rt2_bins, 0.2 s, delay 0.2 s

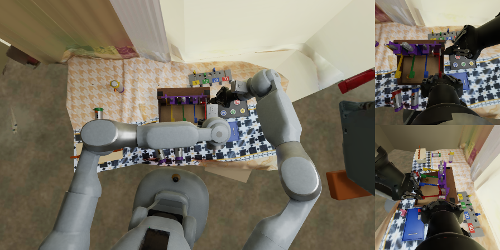R 586 -101 127, -16 59 -79, 97 22 -3, 0. L 503 -105 113, 25 5 -97, 21 -98 0, 13. Camera 364 -40 1082, 10 2 -99, 18 -98 0

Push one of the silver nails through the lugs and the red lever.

0 128 129 128 128 128 128 255 128 128 128 128 128 128 255
